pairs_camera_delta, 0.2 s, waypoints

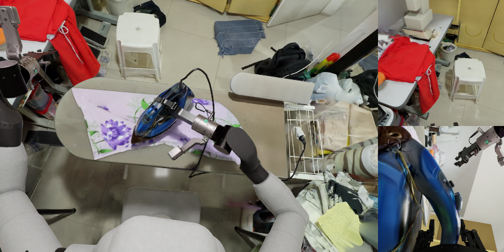R -94 -77 768, -85 -47 22, -7 -32 -94, 40. L -497 -253 770, -18 -55 82, 98 -9 15, 32. Camera 863, 12 -32 -94

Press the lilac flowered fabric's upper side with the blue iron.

R: position x=+6 y=+7 z=+24 rotation rx=+1.7 ry=-1.1 rz=+0.6 grip=-40 | L: position x=+0 y=+0 z=+0 rotation rx=+0.1 ry=+0.4 rz=+0.1 grip=+1
